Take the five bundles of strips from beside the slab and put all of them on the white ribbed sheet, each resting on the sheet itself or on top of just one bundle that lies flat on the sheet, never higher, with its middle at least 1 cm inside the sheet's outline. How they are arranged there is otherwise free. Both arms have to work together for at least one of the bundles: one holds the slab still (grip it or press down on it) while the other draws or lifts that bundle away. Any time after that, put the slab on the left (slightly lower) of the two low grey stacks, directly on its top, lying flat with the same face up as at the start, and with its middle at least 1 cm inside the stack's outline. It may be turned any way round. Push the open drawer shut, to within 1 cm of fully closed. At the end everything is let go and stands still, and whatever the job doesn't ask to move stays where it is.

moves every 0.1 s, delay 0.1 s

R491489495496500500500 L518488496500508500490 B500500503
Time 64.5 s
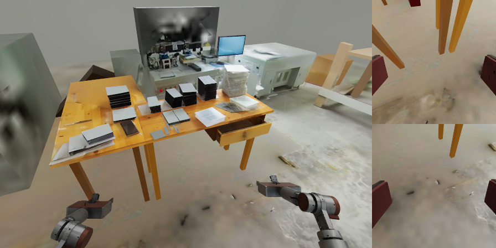C536 R603697396499567574600501501084e608659259 L394709378499566575600501500084e388661238 E500536

R477475491492500500500 L535476491500516500491
R474471491492500500500 L540473489500518499487
R474471490492499501500 L540473488500518499489
R475471490492499501500 L539473488500518500487
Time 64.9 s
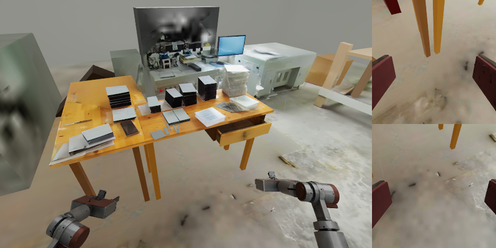C536 R596687391500576564600500500084e604657265 L411697375519566573597500475067e379659240 E500536

R475471491492500500500 L540473488500518500489
R475471491492500500500 L540473489499518499486
R474470490492500501500 L540473489499518499489
R474470490492500501500 L539472489500518500486
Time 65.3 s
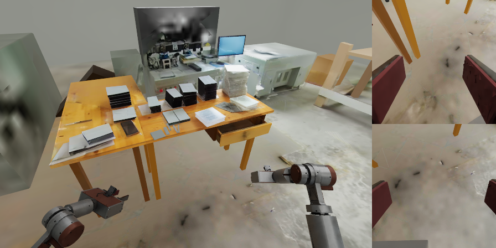C536 R586674386500586552600501498084e597653277 L432683371541565564585500447045e366654251 E500536

R474471490492499500500 L539472489500518500489
R475471491492499500500 L540473489500518500487
R475471491491500500500 L540473489500518500489
R475469491492500500500 L539472489500518499486e486480541
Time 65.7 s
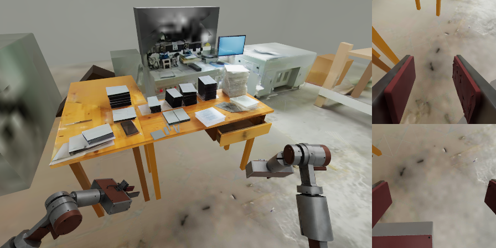C536 R577662381501592539600500497084e590646289 L451671367557565551567500425026e360648266 E500536

R475470490492499501500 L539472489500518499489e489478543
R475471490492499501500 L539472489500518500487
R475471490492499500500 L539471489500518500489
R475471490492499500500 L539472489500518500486
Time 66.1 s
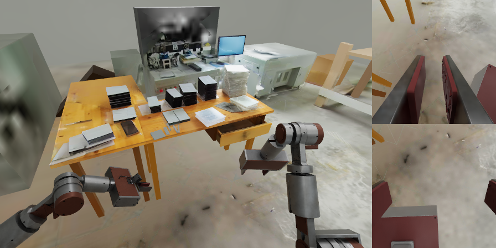C536 R568651376500597526600501497084e583636300 L468658363569564533543501410005e360639284 E500536

R476470490492500500500 L539472489499518500488
R485482495496500500500 L522484493499510499500
R493494500 L504496497
R497499500 L499503497
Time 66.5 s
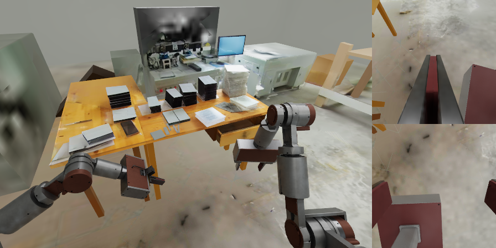C536 R563644374500598521600501497084e579630306 L478651362573563525532500405000e363635293 E500536

R497499500 L499503497
R497499500 L499503497
R496499500 L499503497
R498499500 L499502498
L499501498
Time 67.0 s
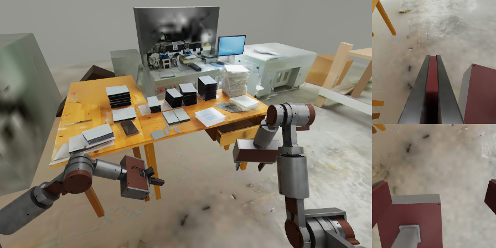C536 R563644374500598521600500497084e578630306 L477651361573564524532500405000e362635293 E500536

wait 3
B505500503
B510501506
B515501508
B518501509
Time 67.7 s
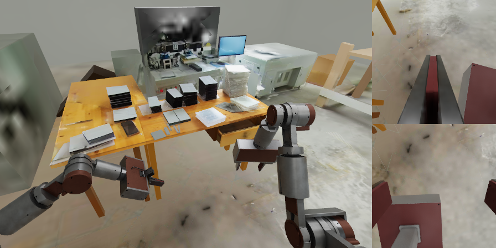C536 R562644376500598521600500497084e578630307 L477652362573564525532500405000e362635293 E500536

B520502510
B520502510
B520503510
B520503510
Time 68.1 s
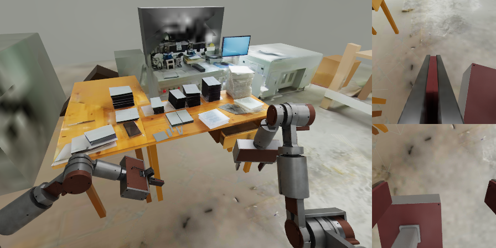C535 R565642378500598521600500496084e580628309 L479649365573564524531500405000e364633297 E500536

B520503511
B520502511
B520502511
B519502511
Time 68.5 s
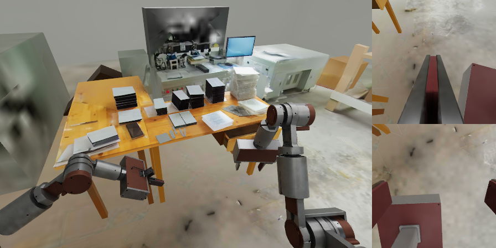C535 R560640375500598521600500496084e576627307 L474648362573564524531500405000e360631294 E500536

B519502510
B519503511
B520503511
B520503511
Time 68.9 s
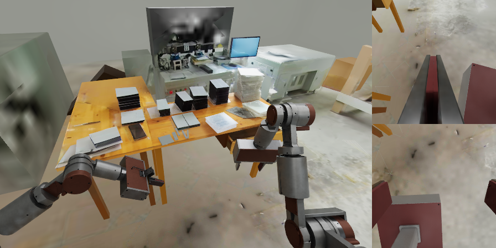C535 R562643374500598521600500496084e577629306 L476650362573564524531500405000e361633295 E500536

B520502511
B520502511
B520502510
B520502510
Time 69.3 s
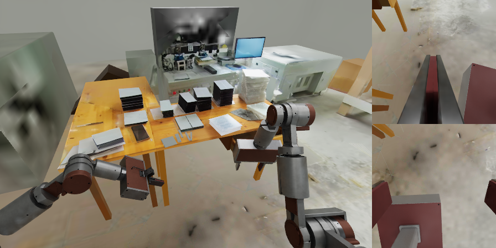C535 R564643376500598521600500496084e579629308 L478650363573564524531500405000e363633295 E500536

B520502511
B520502511
B520503511
B520503511
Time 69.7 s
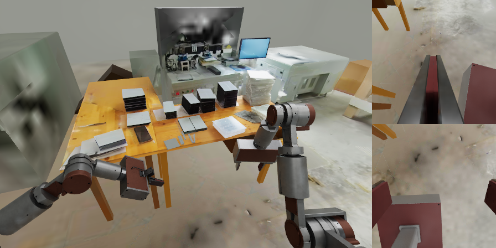C535 R563644373500598521600500496084e578630305 L477651361573564523531500405000e362634294 E500536

B520503510
B520502511
B520502511
B520502511
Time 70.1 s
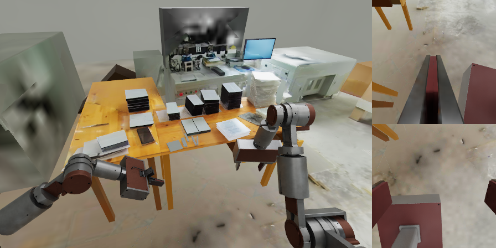C535 R565644377500598521600500496084e580630309 L479651364573564524531500405000e364634297 E500536

B520502511
B520502511
B519502510
B519503510
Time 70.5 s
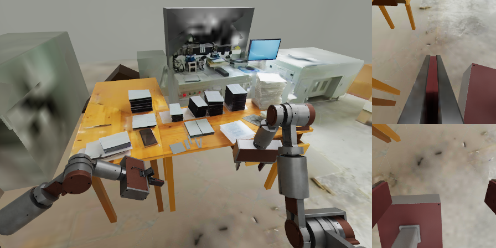C535 R563645376500598521600500496084e578631307 L477652363573564524531500405000e362635296 E500536

B519503511
B520503511
B520502511
B520502511
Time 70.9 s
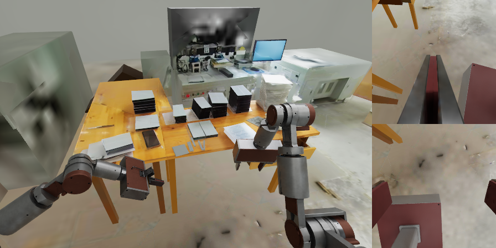C535 R564644375500598521600500497084e579630306 L478651362573564524532500405000e363634294 E500536

B520502510
B520502511
B520502511
B520502511
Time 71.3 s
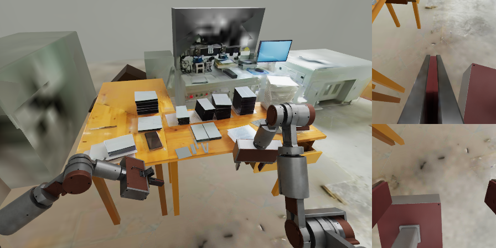C535 R563644374500598521600500496084e578630306 L477651362573564524531500405000e362634294 E500536

B520502511
B520503510
B520503510
B520503511
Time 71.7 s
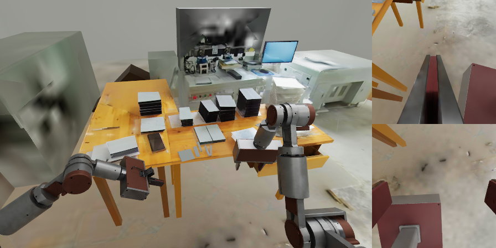C537 R567650371500598521600500497084e583636303 L481657358573564525532500405000e367641289 E500536

B520502511
B520502511
B520502511
B520502510
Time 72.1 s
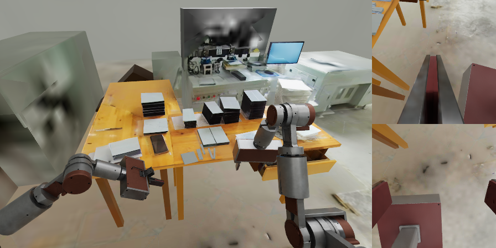C535 R563644375500598521600500496084e578630306 L477651362573564524531500405000e362634294 E500536

B520502511
B520502511
B520502511
B520502511
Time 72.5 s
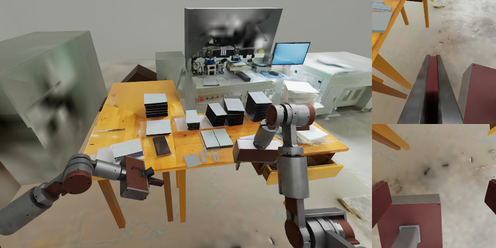C536 R566639377500598521600500496084e581625308 L480646364573564524531500405000e365629296 E500536

B520502510
B520502510
B520502511
B520502511
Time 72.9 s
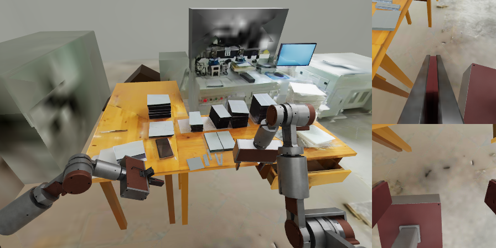C535 R562642376500598521600500496084e577628308 L476650364573564524531500405000e361633297 E500536

B520503511
B520503511
B520503510
B520502511
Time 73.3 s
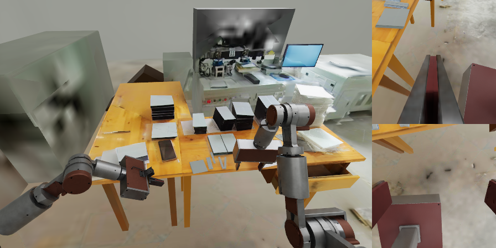C535 R561643376500598521600500496084e576630307 L475651363573564524531500405000e360634295 E500536

B520502511
B520502511
B520502511
B520502511
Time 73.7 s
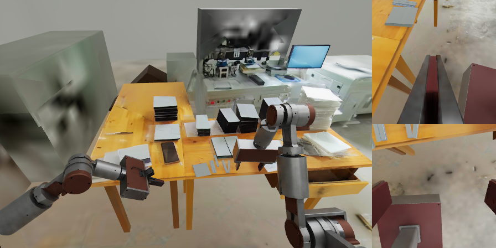C535 R563642374500598521600500496084e578629306 L477650362573564524531500405000e362633294 E500536

B520502510
B520502510
B520502511
B520502511
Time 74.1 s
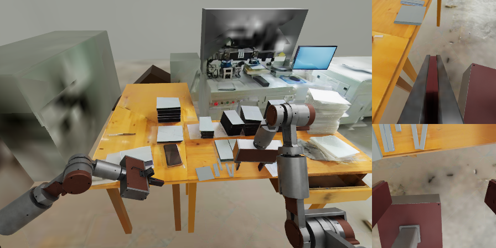C536 R563645375501598521600500495084e578631307 L477653364574564523530500405000e361636297 E500536

B520502511
B520502511
B520502510
B520502510
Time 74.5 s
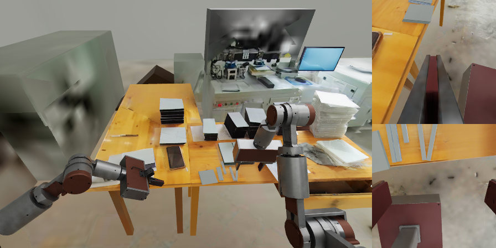C536 R561646379500598521600500497084e577632311 L476653366573564524532500405000e361636298 E500536

B520502511
B520502511
B520502511
B520502511
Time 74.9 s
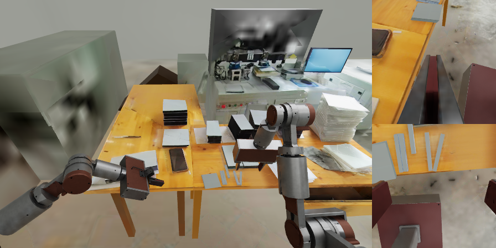C536 R565642375500598521600500497084e581628307 L479650362573564524531500405000e364633294 E500536

B520502511
B520502511
B520502510
B520502510
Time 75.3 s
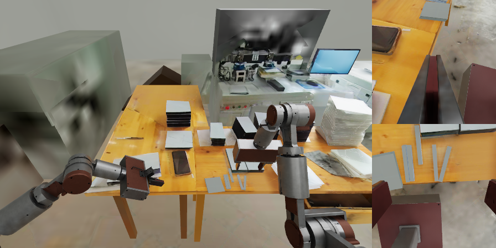C535 R563643374500598521600500496084e578629305 L477650362573564524531500405000e362633294 E500536

B520502511
B520502511
B520502511
B520502511
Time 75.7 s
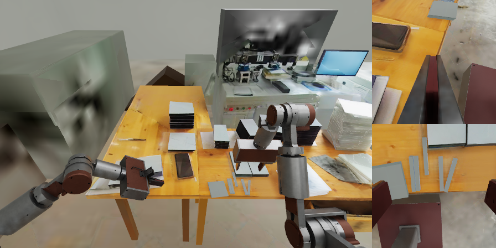C535 R563641378500598521600500497084e579628309 L477649364573564524532500405000e363632296 E500536

B520502511
B520502511
B515502508
B510501505
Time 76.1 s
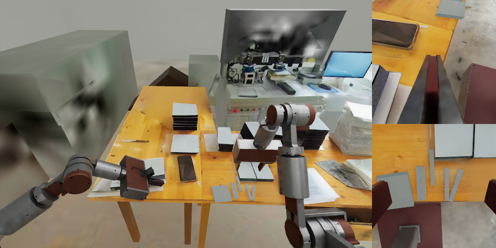C535 R563645376501598521600500495084e578631307 L477652364573564523530500405000e361635297 E500536

B506501503
hold
hold
hold
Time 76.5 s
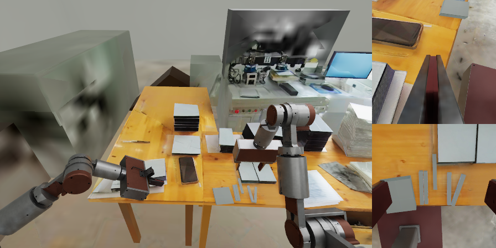C536 R562648373500598521600500496084e577634305 L476656361573564524531500405000e364640294 E500536

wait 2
L508504504e508503502
L527514511499498500500e528511505
L552524517499497499500e552518507
L574530517e572519507
L589529510e584515505
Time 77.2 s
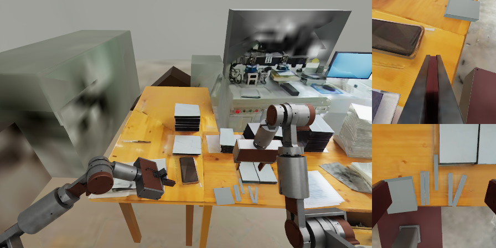C536 R562648373500598521600500496084e577634305 L496666367572564525534499406000e382644295 E500536

L594524501e587508502
L589515494501502500500e580501499
L573507490501503501500e565496498
L546502492e540495498
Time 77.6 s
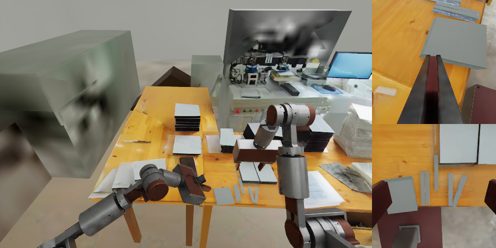C536 R562648373500598521600500496084e578634304 L535674364573565523531500405000e412646296 E500536

L518499496e515498499
L503500499
hold
hold
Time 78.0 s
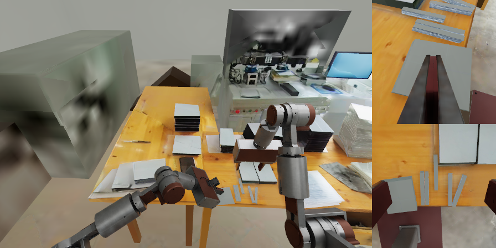C536 R562648373500598521600500496084e576635303 L538673363573565523530500405000e419645296 E500536

hold
R505514502497500501500e494502496
R517548502489501501500e482506487
R523576492482500500500e474508480
R517567484484499500500e479506483
R505530490493500500500e490503492
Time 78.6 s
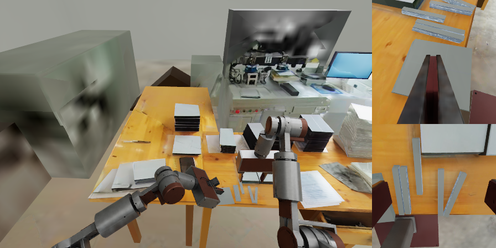C536 R570674370500600500600500497084e570637299 L538673363573565523530500405000e419645296 E500536

R500506497
hold
hold
hold
R500502500500500500460 L501503502
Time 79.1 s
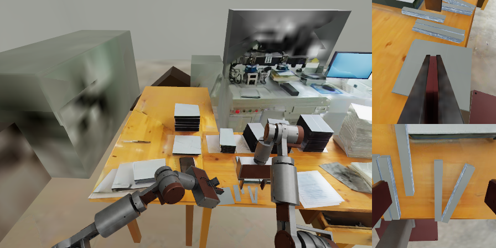C536 R570675369500600499600500497084e569637297 L538673363573565523530500405000e419645296 E500536

R500502501500500500460 L501507503
R500502501500500501460 L501507502
R500502501500500501469e511504501 L501506502e496497505
R500501500500500500485e513504502 L501503501e495497506
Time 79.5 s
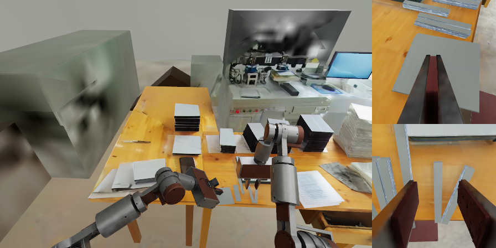C536 R569676370499600500600501497023e570638298 L538677365573564523531500405000e419645296 E500536

R502501501500500499495 L500503501
R501502501 L500505500
L500506500
R500501501e509503501 L500505500
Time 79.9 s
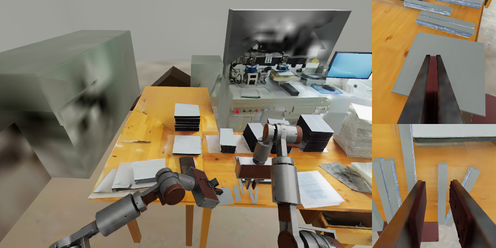C536 R569676370500600500600500497020e572638298 L538678365573564524531500405000e418645297 E500536

Re511503502 L500503500
R502502501 L500502499
R501502501 L499503499
R500501501 L499504499
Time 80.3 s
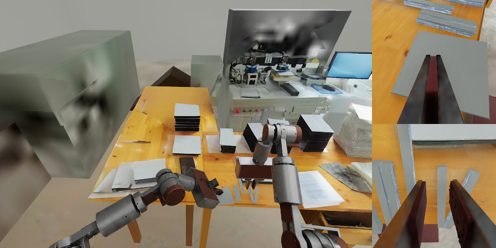C536 R569677370500600499600500497020e574639298 L538678366573564524531500405000e418645296 E500536

R500502501 L499503499
Re508502501 L499503499
Re509502501 L499503499
R501501500 L499502500
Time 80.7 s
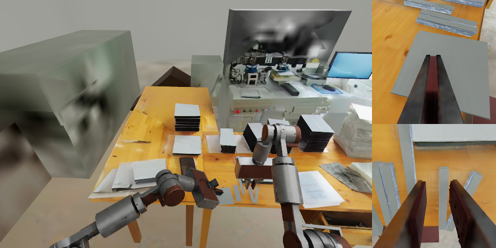C536 R569677371500600500600500497020e575639299 L538678365574563524531500405000e418645296 E500536

R500502500 L499502500
R500503500 L500502499
L499502499
R500502500 L499502500
R500502500e508502501 L500502499
R500502500e509503501
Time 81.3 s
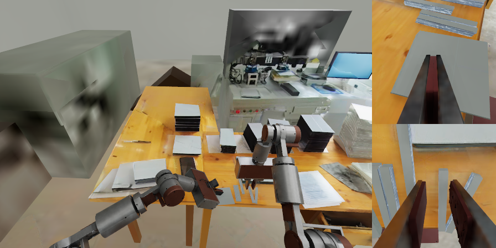C536 R569678371500600500600500497020e577639299 L538678365574563524531500405000e418645296 E500536

R501503500 L499502500
R500503500 L499502500
R500503500 L499502499
hold
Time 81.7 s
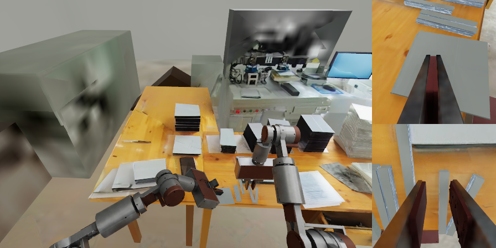C536 R569678371500600500600500497020e578640299 L539678365574563524531500405000e418645296 E500536

hold
L500502499
hold
L499502499
L499502499
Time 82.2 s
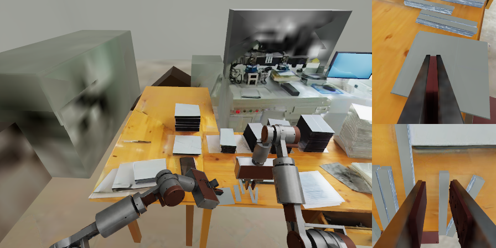C536 R569679371500600500600500497020e578640299 L539678365574563524531500405000e418645296 E500536

L499502500
hold
R502500499 L499502499
R504500497 L499502499
R503503498
R501505500 L499502499
R500506500 L499502499
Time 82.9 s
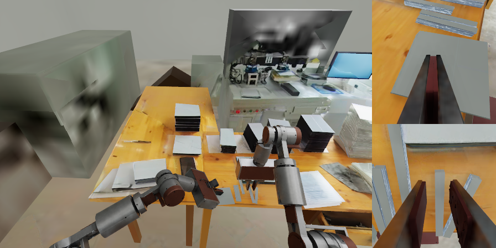C536 R570679371500600500600500496020e579641298 L539678365574563524531500405000e418645296 E500536

R500506499 L499502499
R500503499500500501481
R500501500500500501481
R500500500500500500493 L500502499
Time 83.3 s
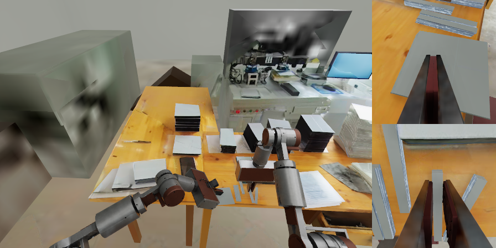C536 R570681370499600500600501497008e579641298 L538678365574563524531500405000e418645296 E500536

R500500500500500500493 L500502499
R500501500500500500493 L499502499
R499487500
R500472500 L499502500
R513462502500497500493e514488517 L499502500
R525456503500494500493e523485521 L499502499
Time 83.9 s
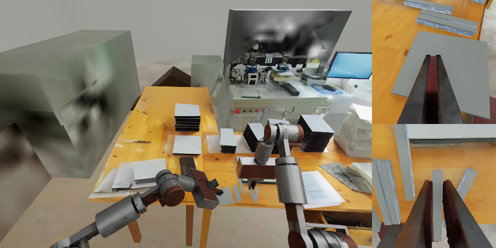C536 R574669370499600499600501500008e581638301 L539678365574563524531500405000e418645296 E500536

R518474502501497500493 L499502499
R505494501
L500502499
hold
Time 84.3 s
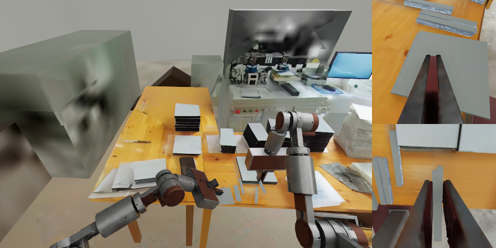C536 R578664371500600501600500501008e589635305 L539678365574563524531500405000e418645296 E500536

L499502499
L499502499
L499502500
hold
R516503504499499499493e510499503 L499502499
R557508514499498499493e536496508 L500502499
R604510520499497499493e565492510 L499502499
R634507516499497499493e583486507 L499502499
R641501507500498500493e585482501 L499502500
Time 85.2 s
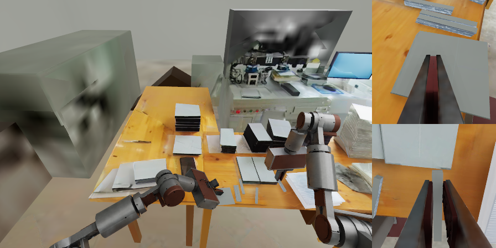C536 R623669377500600498600500509008e611632306 L539678365574563524531500405000e418645296 E500536

R623495498501499500493e573481495 L499502500
R577494495502500500493e546487494 L499502499
R530497497e518495497 L499502499
R505499499
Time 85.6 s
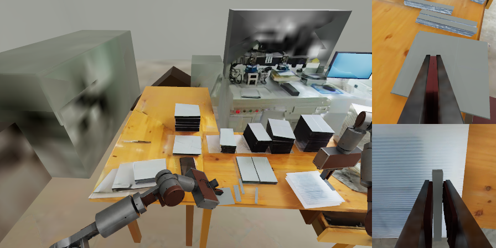C536 R652667375500600500600500508008e630627306 L538678365574563524531500405000e418645296 E500536

L500502500
L499502500
L499502499
L499502499
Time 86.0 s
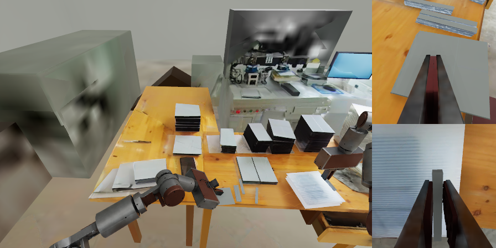C536 R652667375500600500600500508008e630627305 L539678365574563524531500405000e418645296 E500536

hold
L499502499
L499502499
R500504502
R499508503 L499502500
R499509503 L499502500
R499509503 L500502499
R499509501 L499502499
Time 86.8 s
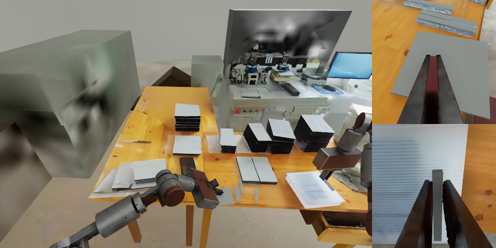C536 R652669377500600500600500509008e630627305 L539678365574563524531500405000e418645296 E500536

R500509500 L499502500
R500506500 L500502500
R500504500
R500502500500500501514 L499502499
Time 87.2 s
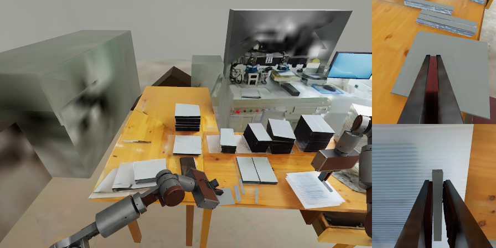C536 R652672377500600500600500509008e630628305 L539678365574563524531500405000e418645296 E500536

R500501500500500501510 L499502499
L499502500
L499502500
L499502499
